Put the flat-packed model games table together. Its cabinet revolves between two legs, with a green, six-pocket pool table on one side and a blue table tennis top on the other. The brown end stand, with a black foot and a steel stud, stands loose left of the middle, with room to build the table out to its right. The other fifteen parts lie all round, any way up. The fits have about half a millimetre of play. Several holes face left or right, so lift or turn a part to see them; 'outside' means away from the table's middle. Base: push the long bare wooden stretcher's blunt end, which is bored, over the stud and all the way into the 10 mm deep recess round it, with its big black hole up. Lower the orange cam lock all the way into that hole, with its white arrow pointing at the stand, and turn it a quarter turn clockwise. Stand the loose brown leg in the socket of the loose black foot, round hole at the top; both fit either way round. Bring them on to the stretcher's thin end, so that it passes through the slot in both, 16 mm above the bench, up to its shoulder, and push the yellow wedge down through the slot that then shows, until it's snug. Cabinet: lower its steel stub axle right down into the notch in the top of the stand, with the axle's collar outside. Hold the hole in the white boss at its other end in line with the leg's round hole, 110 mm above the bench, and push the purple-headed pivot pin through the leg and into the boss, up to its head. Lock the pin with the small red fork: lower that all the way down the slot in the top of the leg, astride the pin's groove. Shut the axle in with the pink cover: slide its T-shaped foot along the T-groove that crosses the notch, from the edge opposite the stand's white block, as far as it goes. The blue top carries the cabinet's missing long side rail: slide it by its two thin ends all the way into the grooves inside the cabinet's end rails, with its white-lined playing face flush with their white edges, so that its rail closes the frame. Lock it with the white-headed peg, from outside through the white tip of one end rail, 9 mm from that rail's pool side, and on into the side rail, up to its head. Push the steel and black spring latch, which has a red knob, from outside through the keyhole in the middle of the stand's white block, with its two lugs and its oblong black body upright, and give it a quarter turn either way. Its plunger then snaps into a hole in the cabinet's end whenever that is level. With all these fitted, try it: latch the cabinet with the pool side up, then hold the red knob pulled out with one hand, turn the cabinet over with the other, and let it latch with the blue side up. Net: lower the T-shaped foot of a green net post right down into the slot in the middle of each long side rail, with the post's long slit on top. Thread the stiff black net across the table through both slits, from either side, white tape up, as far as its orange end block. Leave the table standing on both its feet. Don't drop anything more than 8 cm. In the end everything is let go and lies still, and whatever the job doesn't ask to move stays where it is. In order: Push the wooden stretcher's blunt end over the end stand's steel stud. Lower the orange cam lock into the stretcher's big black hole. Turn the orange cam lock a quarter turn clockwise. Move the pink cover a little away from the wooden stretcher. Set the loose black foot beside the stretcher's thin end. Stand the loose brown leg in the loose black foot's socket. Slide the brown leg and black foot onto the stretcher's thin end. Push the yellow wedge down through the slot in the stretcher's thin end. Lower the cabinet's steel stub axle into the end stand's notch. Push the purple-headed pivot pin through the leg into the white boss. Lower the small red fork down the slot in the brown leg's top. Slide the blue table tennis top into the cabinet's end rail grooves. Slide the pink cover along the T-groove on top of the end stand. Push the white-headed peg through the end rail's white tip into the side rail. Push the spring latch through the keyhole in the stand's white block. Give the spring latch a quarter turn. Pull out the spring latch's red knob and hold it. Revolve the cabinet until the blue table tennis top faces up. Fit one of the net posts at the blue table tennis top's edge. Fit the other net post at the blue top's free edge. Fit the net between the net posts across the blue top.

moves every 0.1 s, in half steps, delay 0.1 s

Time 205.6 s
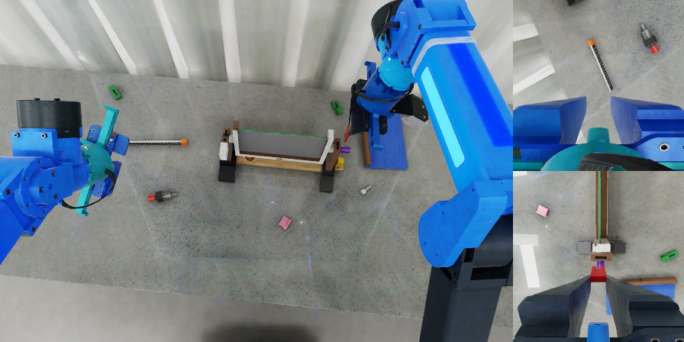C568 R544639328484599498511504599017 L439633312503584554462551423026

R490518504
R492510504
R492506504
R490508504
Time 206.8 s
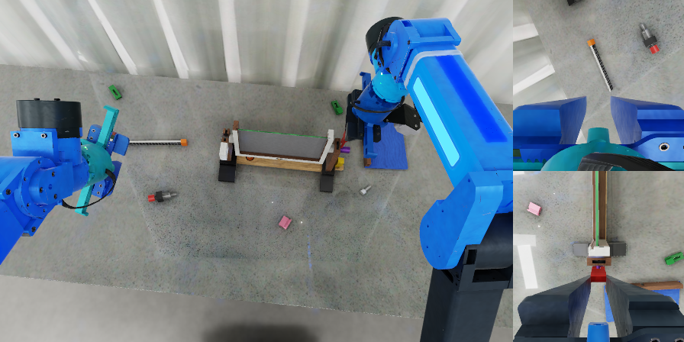C568 R544647329484599498511503599017 L439633312503584554462551423026

R490496502
R490496502
R492496502
R494496502
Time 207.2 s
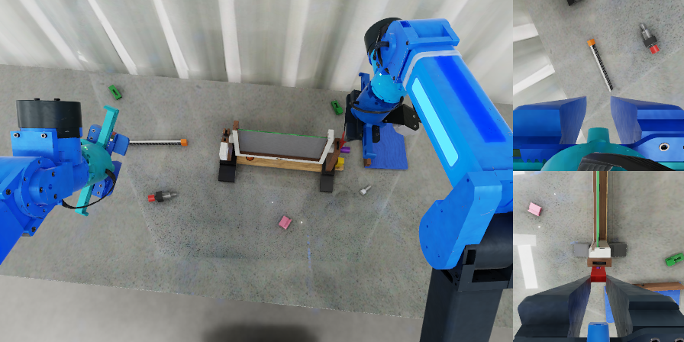C568 R543647329484599499511503599017 L439633312503584554462551423026

R496498500
hold
hold
hold
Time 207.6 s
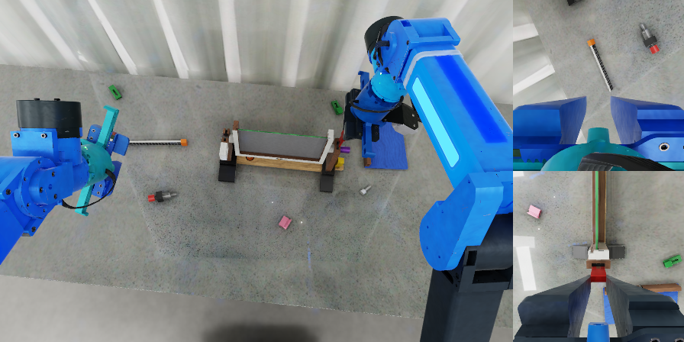C568 R543646329483599499511502599017 L439633312503584554462551423026

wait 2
R498504500
R498506500500500498490
R496506500
R498504500
hold
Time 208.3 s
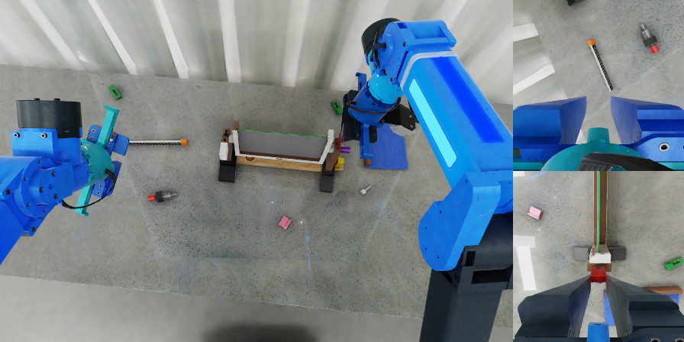C568 R542647329483599499510503599017 L439633312503584554462551423026

R504502500
R504502500
R504502500
hold
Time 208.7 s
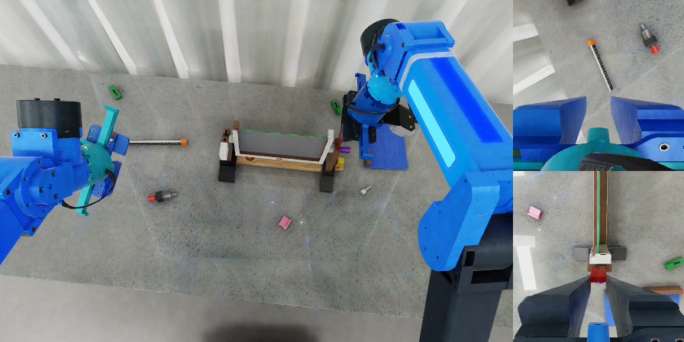C568 R542647329484599499511503599017 L439633312503584554462551423026

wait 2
R500502500
R500506500
R500508500500500498490
R500508502
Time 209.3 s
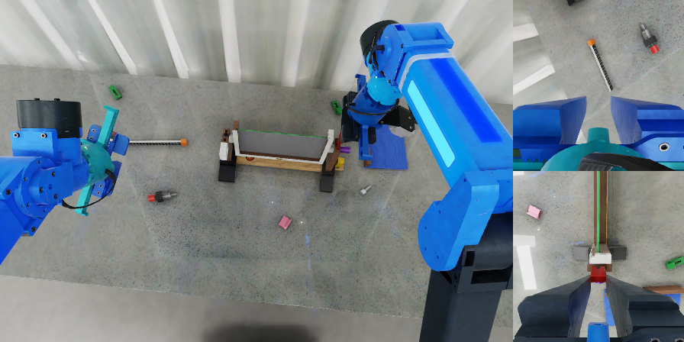C568 R542648329484599499511503599017 L439633312503584554462551423026

R500508500
R498510500
R498508500
hold
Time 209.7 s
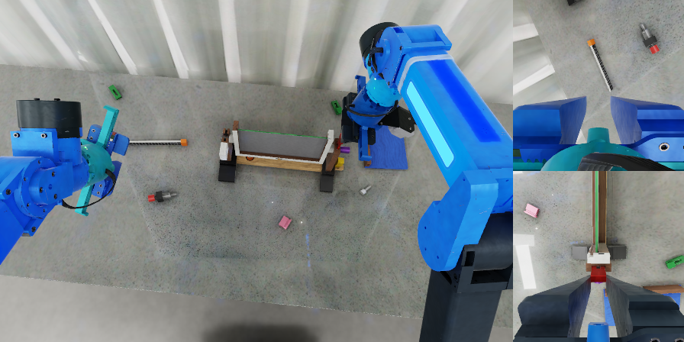C568 R542649329485599500511502599017 L439633312503584554462551423026

R498504498
R498504498
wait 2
R500508500
R498512500
R498516500
R498516500
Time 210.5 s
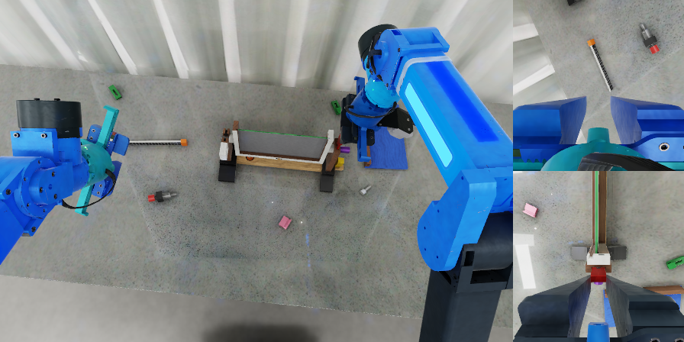C568 R542650329485599499511502599017 L439633312503584554462551423026

R498516500500500498490
R498516500
R500518498
R500518498
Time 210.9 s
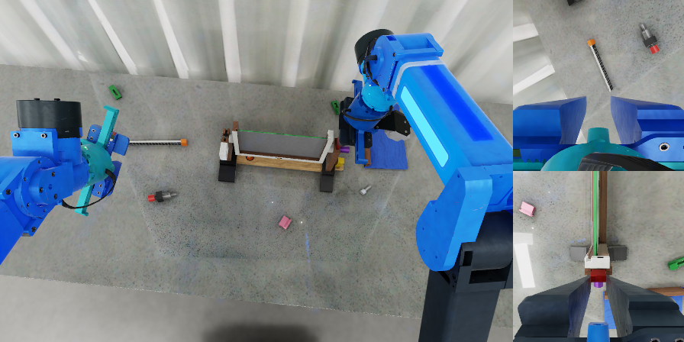C568 R542653329486599500511502599017 L439633312503584554462551423026

R498514498
R498506500
R498504498
R498504498
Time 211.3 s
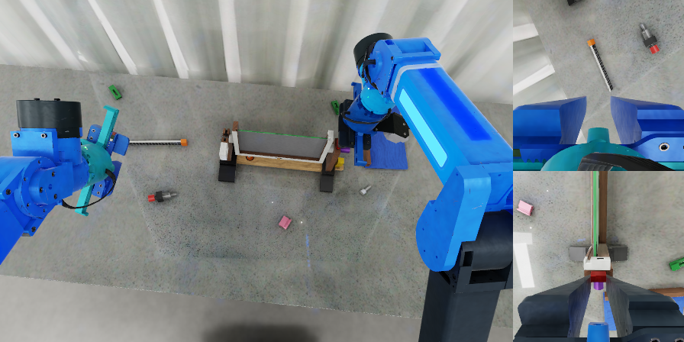C568 R542654329486599500511502599017 L439633312503584554462551423026

R498504498
R498504498
R498504498
R498504498
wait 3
R500502500500500500514
R500502500500500500509
R500502500500500500506
R502492504
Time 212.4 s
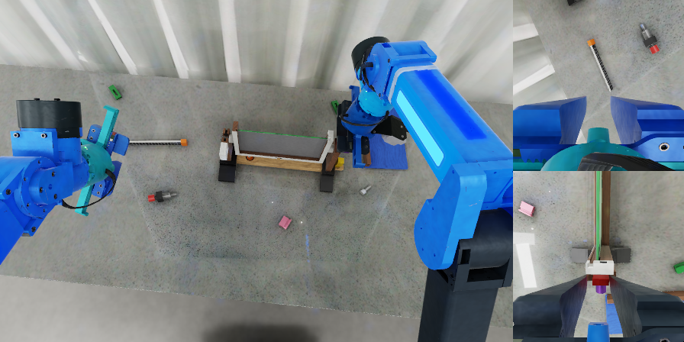C568 R542656328486599498511503599026 L439633312503584554462551423026

R502490504
R502492504
R502492504
R502494502
R502496502
hold
